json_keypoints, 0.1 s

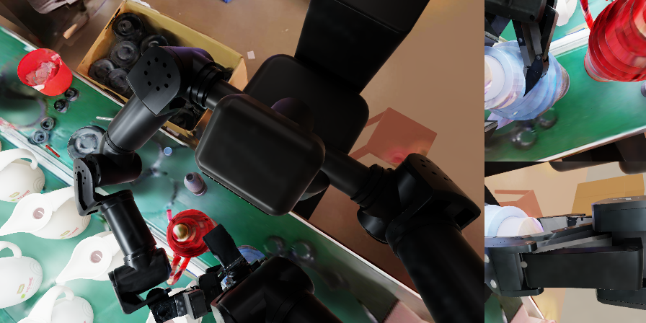R 259 96 327, -76 58 -29, 61 80 0, 59. L 256 96 366, 1 -1 -100, -94 34 -1, 78. Camera 192 37 1076, -22 -15 -96, -56 83 0
{"right": {"points": [350.8, 26.2, 361.3, 235.3, 64.3, 327.0, 283.3, 127.4, 327.1]}, "left": {"points": [255.2, 97.3, 485.8, 210.2, 112.2, 365.2, 302.2, 79.0, 366.4]}}

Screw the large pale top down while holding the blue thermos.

{"right": {"points": [350.9, 26.2, 361.3, 247.7, 80.6, 327.1, 270.9, 111.0, 327.1]}, "left": {"points": [255.6, 96.9, 486.8, 211.5, 104.5, 365.9, 303.9, 86.3, 367.7]}}
